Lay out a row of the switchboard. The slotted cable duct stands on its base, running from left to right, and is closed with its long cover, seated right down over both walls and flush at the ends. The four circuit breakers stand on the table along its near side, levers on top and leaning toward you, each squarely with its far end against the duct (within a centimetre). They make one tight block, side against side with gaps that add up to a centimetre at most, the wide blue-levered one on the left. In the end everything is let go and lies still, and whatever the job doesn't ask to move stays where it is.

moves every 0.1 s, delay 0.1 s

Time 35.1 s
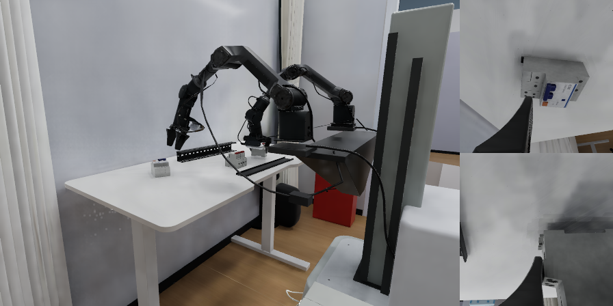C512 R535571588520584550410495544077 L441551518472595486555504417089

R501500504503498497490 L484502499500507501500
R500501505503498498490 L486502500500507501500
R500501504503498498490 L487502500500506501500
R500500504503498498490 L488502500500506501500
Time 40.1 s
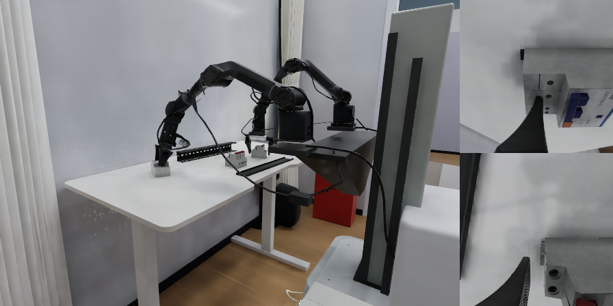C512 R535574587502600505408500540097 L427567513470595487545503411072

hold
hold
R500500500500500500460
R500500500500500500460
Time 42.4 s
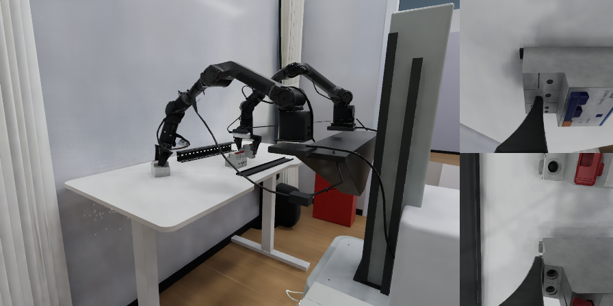C512 R517569566502600503418499557077 L427567513470594487545502411072

R492498484501504500490
R493498487501504500490
R494498489500504500490
R494498490500503500490
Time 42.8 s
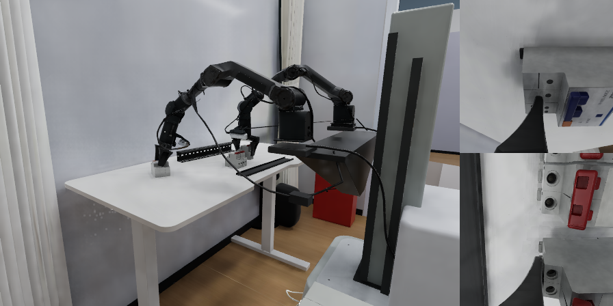C512 R514569561502600504421499561077 L427567513470594487545502411072

R494498490500503500490
R494498489
R496498491
R497498494
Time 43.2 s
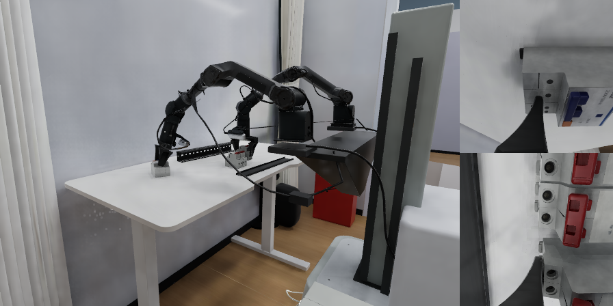C512 R513569560501600504422499562077 L427567513470594487545502411072

R498497496
R499497497
R499498497
R499498497
R499498497
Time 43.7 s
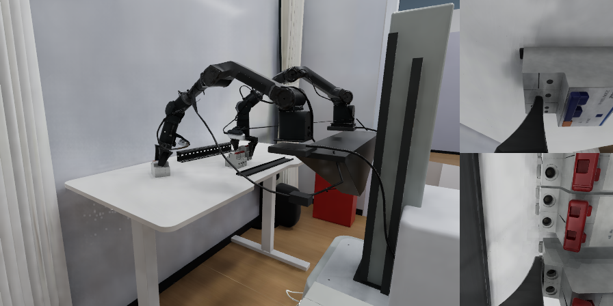C512 R512569559502600504422499563077 L427567513470594487545502411072

R499498497
hold
hold
hold
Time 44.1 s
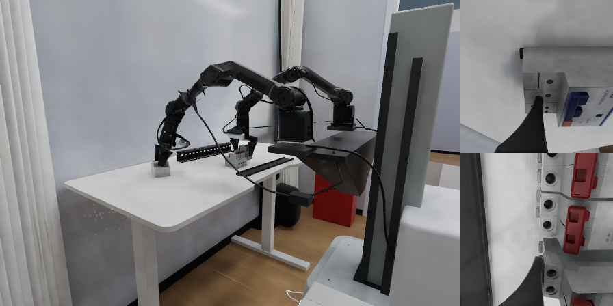C512 R512568558502600504422499563077 L427567513470594487545502411072

hold
R499506499501501499490
R498510498
R498511497501501498490
R499509497
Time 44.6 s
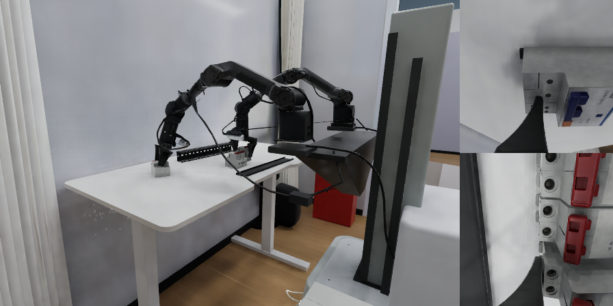C512 R512570558502600504423499564077 L427567513470594487545502411072

R498506496
R497505496
R497503497
R497504497
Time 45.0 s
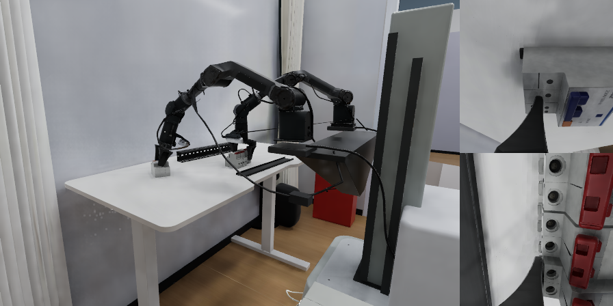C512 R511573556504600505423500564077 L427567513470594487545502411072

R498506497
R498505498
R498503498
R498501499
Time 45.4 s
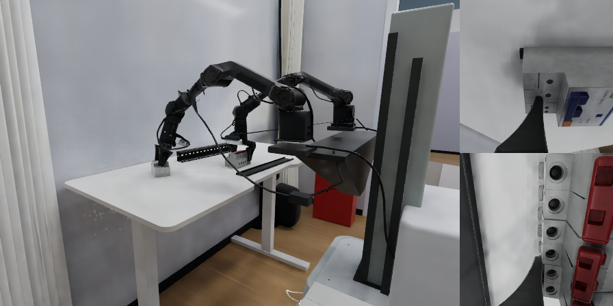C512 R511574556504600505424500564077 L427567513470594487545502411072

R499501499
R499501499
R499501499
R499501499
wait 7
R500501499499499500514 L500501500500500500460
R500501499499499500514 L500500500500500500460
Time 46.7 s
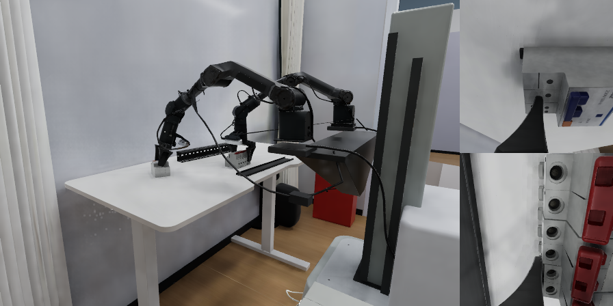C512 R511574556505600505423500564077 L427567513470594487545502411064

R500501499500500500511 L500500500500500500460
R501501502 L500501501500500500460
R501501504 L500501501500500500460
R501501504 L500500501500500500460
